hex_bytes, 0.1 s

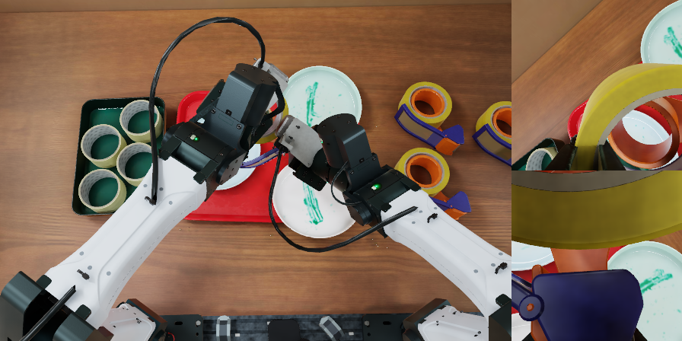R 69 741 309, -42 67 61, 56 -34 75, 39. L -38 642 352, 4 67 74, 77 45 -45, 12. Camera 890, -1 94 33, 100 2 0

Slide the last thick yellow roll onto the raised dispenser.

800800800800800800FFF80A7FB7F980B800804FFF
